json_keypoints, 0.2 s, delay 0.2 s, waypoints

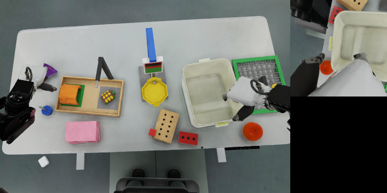R 341 -262 132, -18 9 -98, 95 28 -15, 60, tips 42 85 228, 50 164 224, 11 109 168, -6 123 161, -22 138 155. L 472 431 41, 14 5 -99, 87 47 15, 68, tips -53 76 231, -61 166 226, -16 105 170, 1 120 164, 17 134 159. Camera 160 -10 869, 29 5 -96, 1 -100 -5
{"right": {"points": [363.4, -272.8, 249.3, 303.2, -273.5, 138.0, 379.3, -250.9, 125.7], "thumb": [41.8, 84.5, 228.2], "index": [50.0, 163.7, 223.7], "middle": [10.8, 109.2, 167.9], "ring": [-5.8, 123.4, 161.1], "little": [-22.4, 137.7, 155.4]}, "left": {"points": [454.8, 425.4, 159.1, 510.3, 451.7, 47.0, 433.7, 410.6, 34.0], "thumb": [-52.9, 76.5, 231.4], "index": [-60.8, 165.7, 225.5], "middle": [-15.7, 105.2, 169.9], "ring": [0.8, 120.2, 164.3], "little": [17.5, 134.2, 158.6]}}

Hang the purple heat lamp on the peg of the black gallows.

{"right": {"points": [363.1, -273.3, 249.3, 303.1, -273.9, 138.0, 378.9, -251.4, 125.8], "thumb": [41.1, 83.5, 228.3], "index": [49.9, 163.6, 223.8], "little": [-22.4, 137.7, 155.3]}, "left": {"points": [456.4, 466.5, 143.0, 513.0, 495.2, 35.0, 460.5, 449.4, 19.0], "thumb": [-44.9, 85.3, 231.0], "index": [-53.7, 157.4, 228.7]}}
